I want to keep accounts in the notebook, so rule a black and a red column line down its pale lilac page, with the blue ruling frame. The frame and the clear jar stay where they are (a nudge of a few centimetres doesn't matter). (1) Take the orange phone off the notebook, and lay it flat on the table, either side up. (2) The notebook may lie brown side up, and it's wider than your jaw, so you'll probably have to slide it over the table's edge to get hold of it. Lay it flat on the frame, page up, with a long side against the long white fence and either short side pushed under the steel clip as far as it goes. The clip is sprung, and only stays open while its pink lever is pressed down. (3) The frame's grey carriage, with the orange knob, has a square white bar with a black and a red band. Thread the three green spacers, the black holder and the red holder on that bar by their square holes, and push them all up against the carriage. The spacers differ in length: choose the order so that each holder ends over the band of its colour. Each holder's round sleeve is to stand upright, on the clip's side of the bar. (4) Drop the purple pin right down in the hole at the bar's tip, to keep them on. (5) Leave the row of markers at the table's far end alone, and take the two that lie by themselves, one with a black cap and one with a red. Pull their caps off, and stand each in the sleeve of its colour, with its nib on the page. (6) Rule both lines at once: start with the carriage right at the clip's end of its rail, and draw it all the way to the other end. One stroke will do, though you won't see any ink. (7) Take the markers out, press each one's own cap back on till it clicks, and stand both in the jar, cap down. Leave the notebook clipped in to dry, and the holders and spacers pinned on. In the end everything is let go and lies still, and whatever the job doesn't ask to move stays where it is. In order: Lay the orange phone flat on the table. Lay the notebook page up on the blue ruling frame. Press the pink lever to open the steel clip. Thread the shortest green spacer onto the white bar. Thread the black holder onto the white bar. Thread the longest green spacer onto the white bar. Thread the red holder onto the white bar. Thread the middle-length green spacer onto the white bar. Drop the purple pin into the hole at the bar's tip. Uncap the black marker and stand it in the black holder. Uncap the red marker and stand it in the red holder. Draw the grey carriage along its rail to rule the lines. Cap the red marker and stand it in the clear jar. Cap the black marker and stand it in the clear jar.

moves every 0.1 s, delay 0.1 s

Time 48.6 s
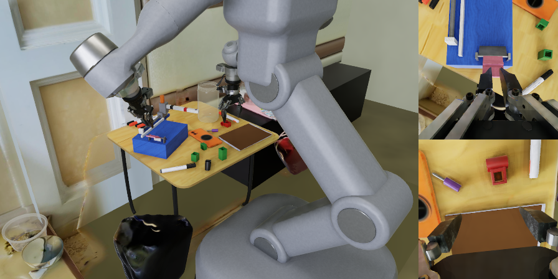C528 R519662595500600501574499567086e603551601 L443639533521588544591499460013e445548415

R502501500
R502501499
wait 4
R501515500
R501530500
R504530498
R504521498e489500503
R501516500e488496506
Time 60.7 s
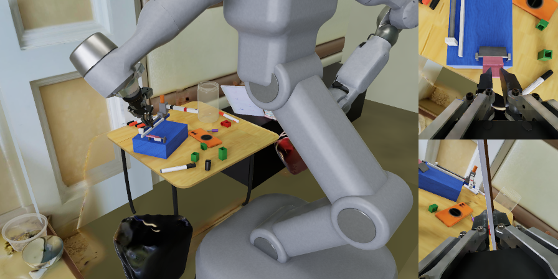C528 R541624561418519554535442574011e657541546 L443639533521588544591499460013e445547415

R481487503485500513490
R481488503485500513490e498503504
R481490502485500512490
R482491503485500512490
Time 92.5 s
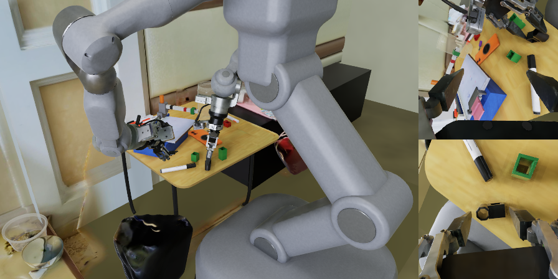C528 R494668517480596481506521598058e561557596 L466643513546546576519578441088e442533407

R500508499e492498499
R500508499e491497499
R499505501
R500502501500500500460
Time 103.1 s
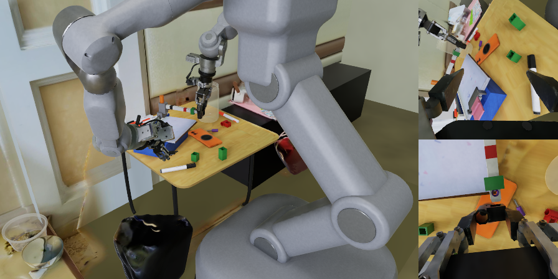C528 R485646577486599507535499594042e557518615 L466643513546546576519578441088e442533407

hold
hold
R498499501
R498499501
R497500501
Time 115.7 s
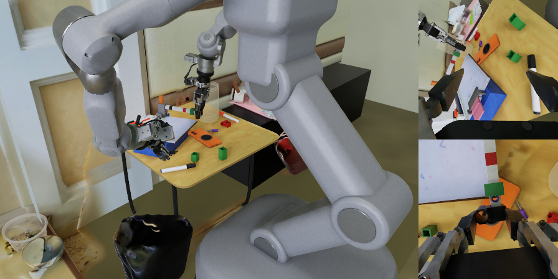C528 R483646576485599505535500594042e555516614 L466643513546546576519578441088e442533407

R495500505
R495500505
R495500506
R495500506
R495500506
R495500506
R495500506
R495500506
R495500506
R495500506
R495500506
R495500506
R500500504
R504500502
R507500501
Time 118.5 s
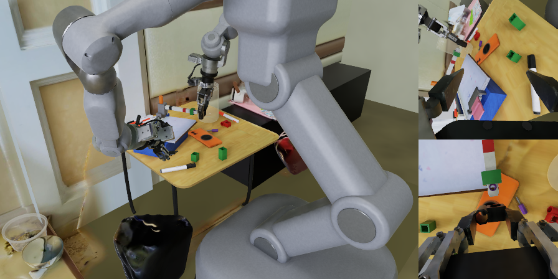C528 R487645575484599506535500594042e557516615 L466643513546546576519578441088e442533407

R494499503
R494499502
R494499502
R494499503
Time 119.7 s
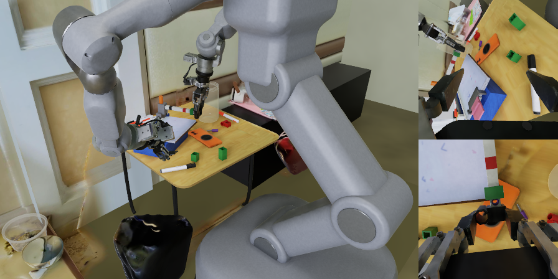C528 R482645577484599506535500594042e554516614 L466643513546546576519578441088e442533407

R498499501
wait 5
R493499503
R487499505
R484499507
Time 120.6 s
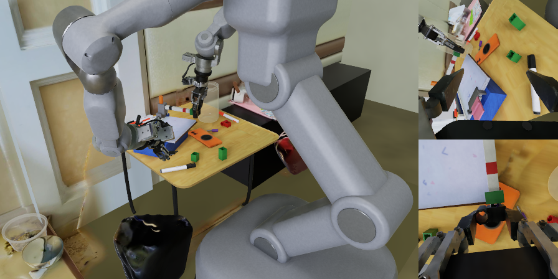C528 R480645578484599506535500594042e553516614 L466643513546546576519578441088e442533407

R483499507
R489500505501500500515
R495500502501500500515
R499499500500500500514
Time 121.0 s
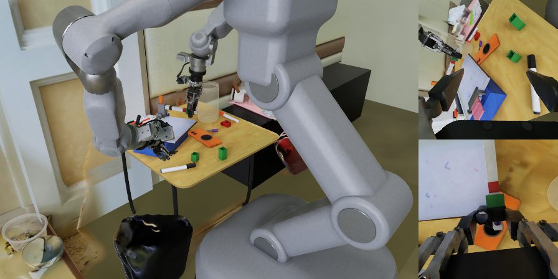C528 R475645580484599507535499594046e550516613 L466643513546546576519578441088e442533407

R501500500500500500505
hold
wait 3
R502490499
R504479498
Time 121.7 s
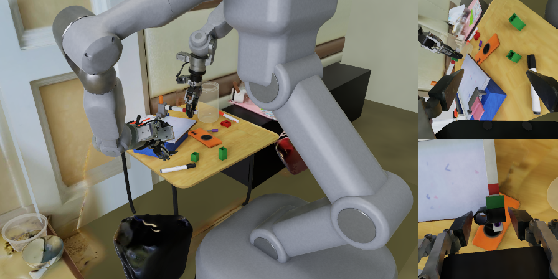C528 R476644580485599507535499594055e550514613 L466643513546546576519578441088e442533407

R502472498
R502472498
R499479486496502505500
R496485475492504510500
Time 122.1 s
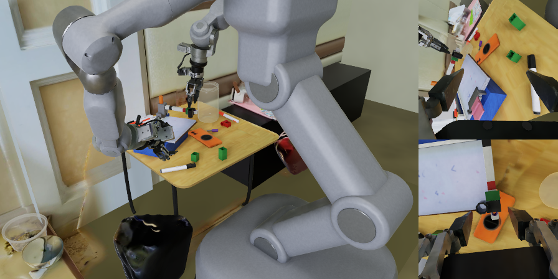C528 R476634578481598506537501593055e554511615 L466643513546546576519578441088e442533407

R499495465490505510500
R501501461490506508500
R502503466492504506500
R504506467492504504500e511521499
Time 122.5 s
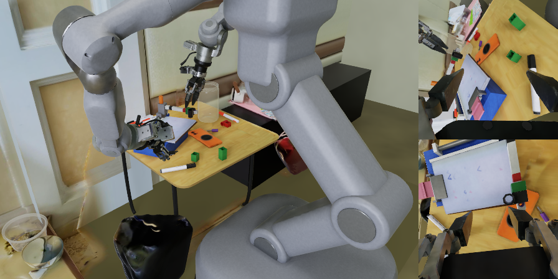C528 R475632565469595496542518589055e561515616 L466643513546546576519578441088e442533407

R505508464491505503500e511524498
R507510461491504503500
R510511463492504501494
R514513465492505499494
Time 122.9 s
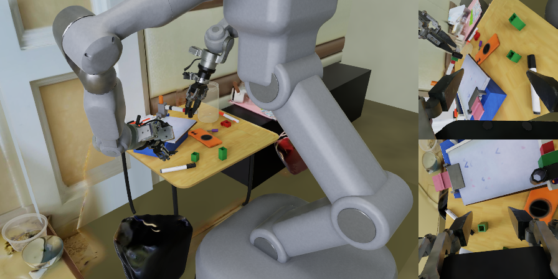C528 R476636553464593488547529583054e564522615 L466643513546546576519578441088e442533407

R514513466492504499500
R520515468493504496500
R524517472494505493500e507523493
R524517474494504493500e508523493
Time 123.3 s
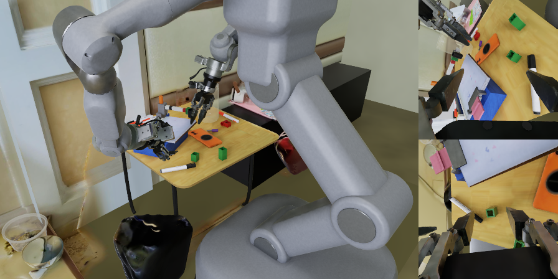C528 R482640543467593483553533578050e565528614 L466643513546546576519578441088e442533407

R527518479494504491494
R531519487496505488494
R525516491498504489500
R522514493498503489500
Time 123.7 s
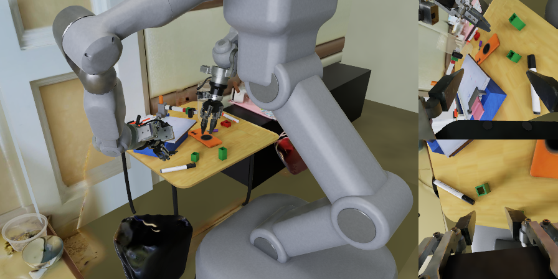C528 R494648536481596478564529571045e566535611 L466643513546546576519578441088e442533407

R521514497499503488500e498512494
R518512500500503489500e499512494
R514510498500503490500
R511509499500502491500
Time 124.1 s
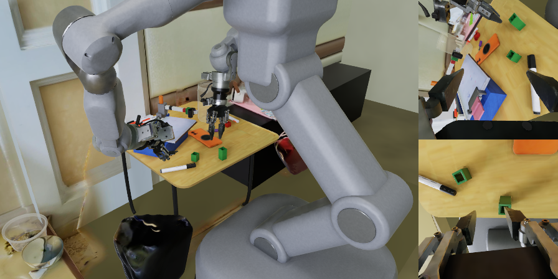C528 R502653535495598478571518568045e564538609 L466643513546546576519578441088e442533407

R508507500500501492500
R506506501501501493500
R504505500501501495500e504514493
R504505500501501494500e503518491
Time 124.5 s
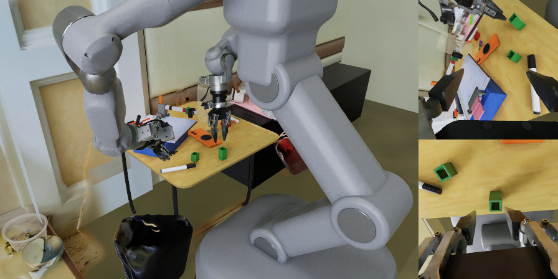C528 R505655536505598480573510568045e561541607 L466643513546546576519578441088e442533407

R505506498500502491500
R502506499501502491500
R501506500502502493500e495516488
R501504500501501496500e502514492
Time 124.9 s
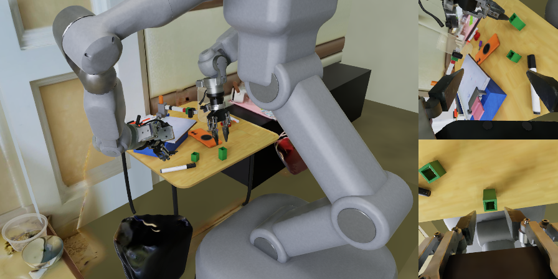C528 R507657537516597482575500566045e560545604 L466643513546546576519578441088e442533407

R500502496
R499500498
hold
hold
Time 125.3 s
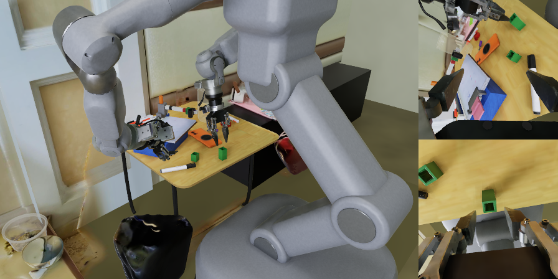C528 R506658536517597481576499565045e560548602 L466643513546546576519578441088e442533407

hold
R502511498
R503518497500501500500
R505520497e509517490
R503514498e511517491
R502511496
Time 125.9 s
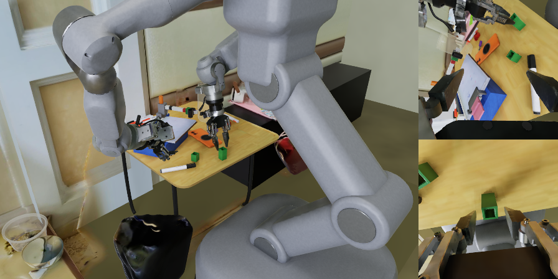C528 R507664535517597481576499565045e561552600 L466643513546546576519578441088e442533407

R501510498
R501509499
R501509499
R502508499500501500500e507509494
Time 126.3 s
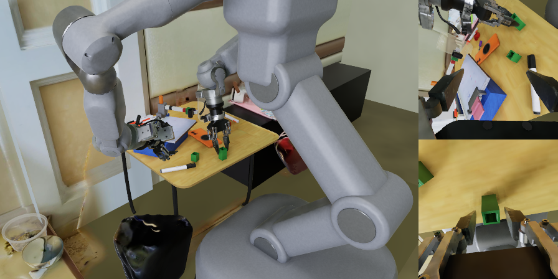C528 R507667535517597481576500565045e562555598 L466643513546546576519578441088e442533407

R502508499e508510493
R502508498
R501505500500500500460
R500501499500500500460
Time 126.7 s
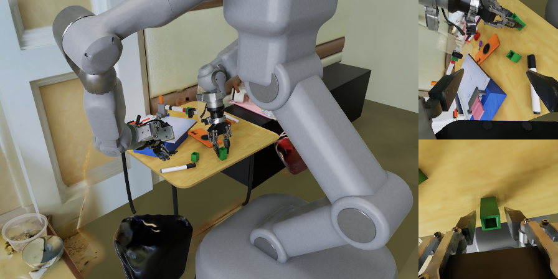C528 R508670535517597481577499564039e564558596 L466643513546546576519578441088e442533407

R500500499500500500466
R500500499500500500477
R500500500500500500477
R500500500500500500477
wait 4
R498485501
R497471503
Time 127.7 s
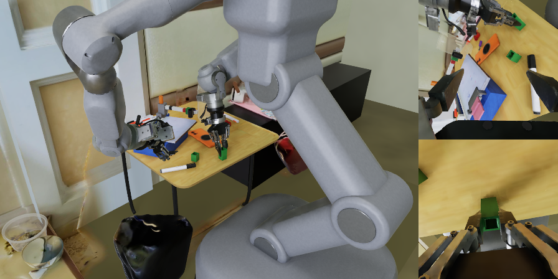C528 R508669535517597481577499564024e564557597 L466643513546546576519578441088e442533407

R492468507502498507490
R493473510504496514490
R498479510505495516490e531489514
R499484511506494516490
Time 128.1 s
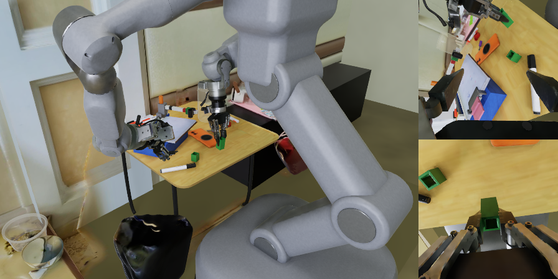C528 R505658539503599488573507568024e571552602 L466643513546546576519578441088e442533407

R499487511506495516490
R500488512506495516490
R500490515507495516490
R500491516508495515490
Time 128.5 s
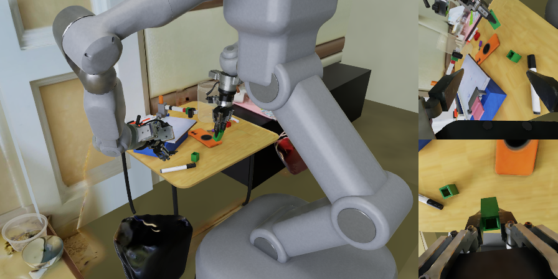C528 R503653545481598496566515573024e581548605 L466643513546546576519578441088e442533407

R500492517508495515490
R499492517508495515490e531494501
R500494519509496514490e530496499
R499495518508497514490
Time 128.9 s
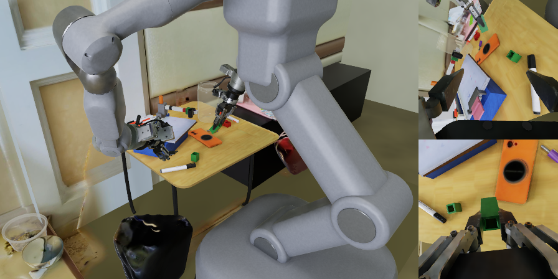C528 R500649553458591507556519580024e592545607 L466643513546546576519578441088e442533407

R498496519509497514490
R498497521510497514490
R498499521510497514490
R499500522511497513490
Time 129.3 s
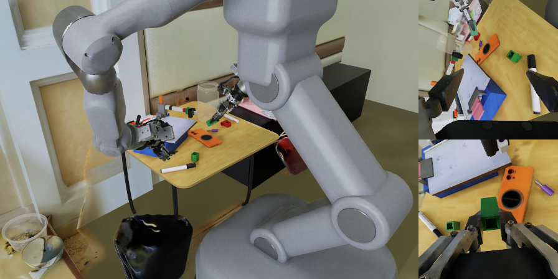C528 R497646562436575518546519586024e600544606 L466643513546546576519578441088e442533407

R499500521512497513490
R497500520512498513490e511510491
R497502518512499512490e510514488
R497503516510499511490
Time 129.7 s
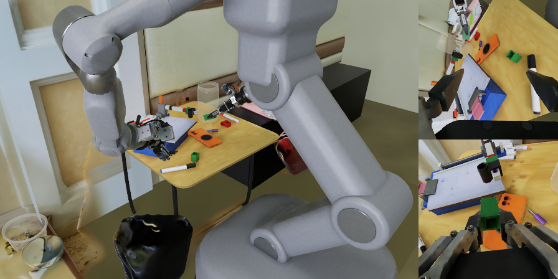C528 R495644570422556527540512591024e603547603 L466643513546546576519578441088e442533407

R498503510507499507490
R498503509507500507490
R496500507507500508490
R498503506507499506490e507514486
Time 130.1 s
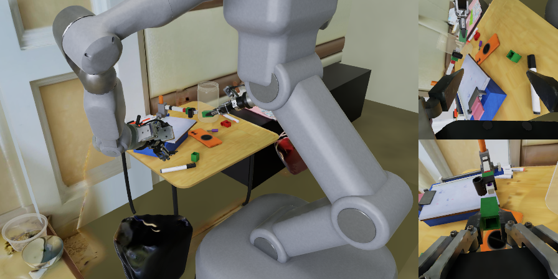C528 R493644573416544531538507592024e604551600 L466643513546546576519578441088e442533407

R498502505506499505490e511512487
R498503506506501506490
R496501506507501508490
R495502505508500508490
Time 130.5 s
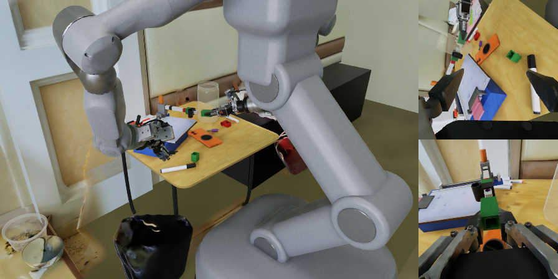C528 R492644575412533534537502593024e605556595 L466643513546546576519578441088e442533407

R498503503506500504490e507513485
R500503501e510507489
R502501502
R501500502
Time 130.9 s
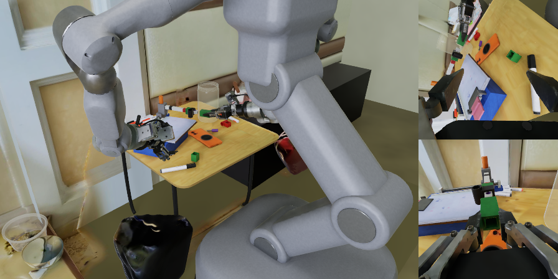C528 R491644576410526536537498593024e606560591 L466643513546546576519578441088e442533407

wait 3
R499500500
R497500500
R495500501
R494500501e505504494
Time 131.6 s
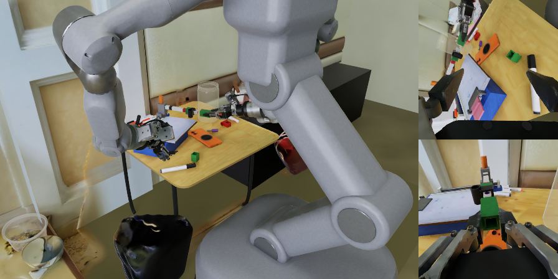C528 R490645576410526536537498593024e607560591 L466643513546546576519578441088e442533407

R493499502e507504492
R495500503
R497500502
R498500501
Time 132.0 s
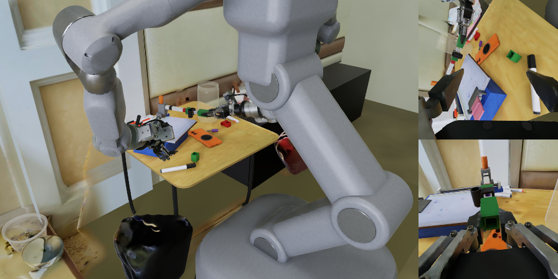C528 R488645577410526536537498593024e608561589 L466643513546546576519578441088e442533407

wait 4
R498499500
R497499501
R496499501
R497499501500500501490e505505492
R497499501e507506490
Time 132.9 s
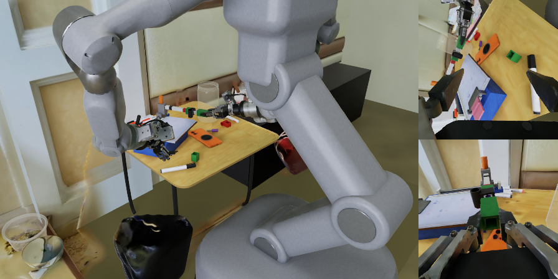C528 R487644577410525536536498593024e608562588 L466643513546546576519578441088e442533407

R499500501500501501490
R497500501
R496500501
R496499502
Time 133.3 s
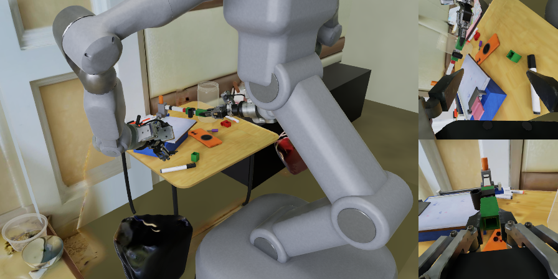C528 R486645578410525536537498593024e609563586 L466643513546546576519578441088e442533407

R495499502e504504493
R496499502e505504493
hold
hold
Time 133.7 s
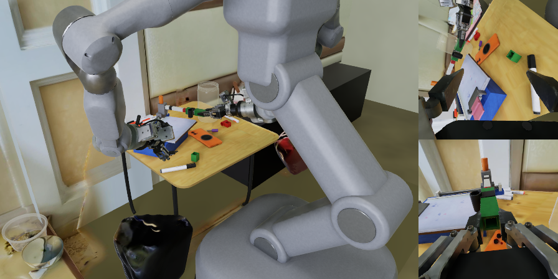C528 R485645578410525536537498593024e610564585 L466643513546546576519578441088e442533407

hold
hold
R492499503
R484499506
R478499509
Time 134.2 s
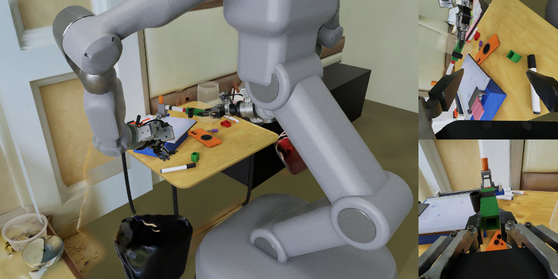C528 R482645579410525536537499593024e609565584 L466643513546546576519578441088e442533407

R478499509e493508493
R478499509e494509491
R480499509
R488499506500501501515
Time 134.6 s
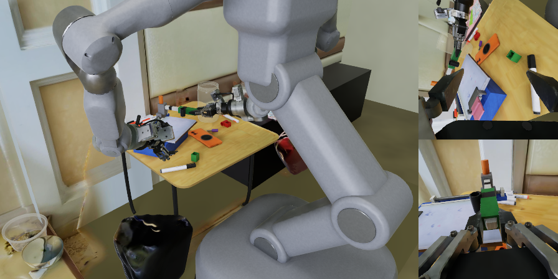C528 R474645582410525536537498593024e606567583 L466643513546546576519578441088e442533407

R495499503501500501515
R499500501500500500513
R500501501500500500505
hold
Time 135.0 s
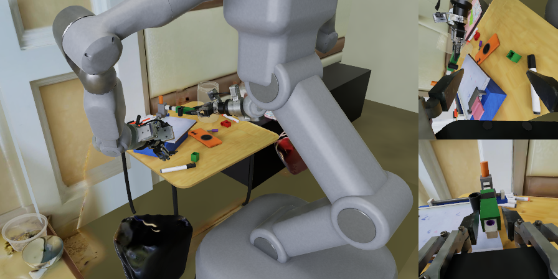C528 R472644583410524537537498593037e605568583 L466643513546546576519578441088e442533407

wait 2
R508496496
R516492493
R521491490
R522491490
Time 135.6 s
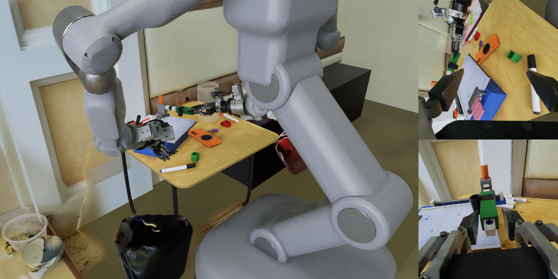C528 R477642582410523537537498593037e609565584 L466643513546546576519578441088e442533407

R521492495500495494500e525483506
R520495501501491490500e527473515
R520495512502489489500
R519498513503487488500
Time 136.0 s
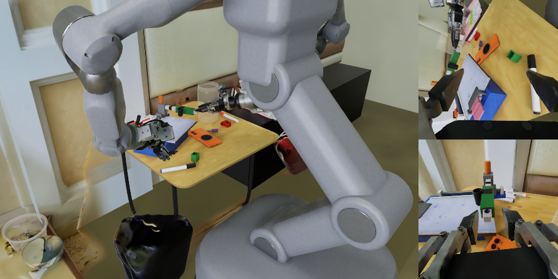C528 R484640580410532529528494596037e616558587 L466643513546546576519578441088e442533407

R520501518503487488505
R521504519502487489505
R523506522503487489507
R524508524503486489505
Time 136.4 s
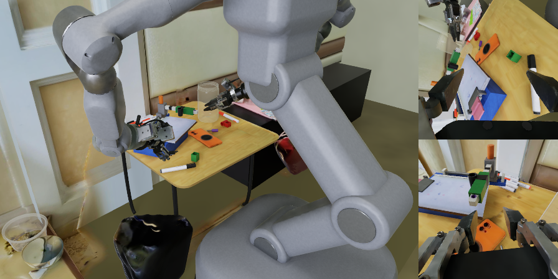C528 R492642586412546512507488599042e621545596 L466643513546546576519578441088e442533407

R525510526502486489508
R526512529503486490506e506481507
R525514529503486490508e503487505
R524515530502486490505
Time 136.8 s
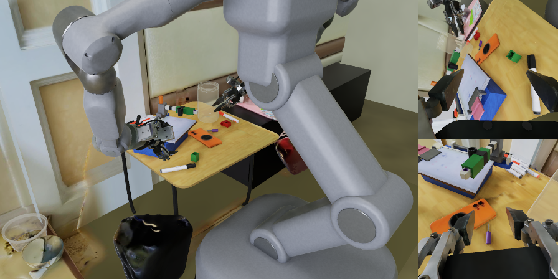C528 R504648594421560491480487597051e623536600 L466643513546546576519578441088e442533407

R522514530502486491507
R521514530502486492505
R512508519501492496500
R509508516501492496500
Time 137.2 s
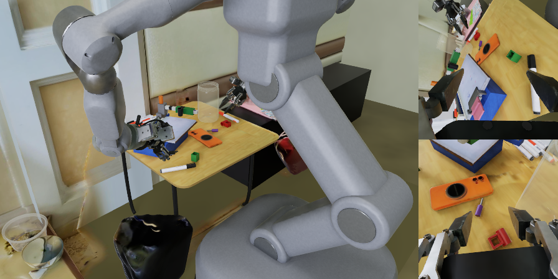C528 R512652604430568479461489592057e621534603 L466643513546546576519578441088e442533407

R512511510500489495500
R509509516501491496500
R507509513500492496500
R506509509500491496500
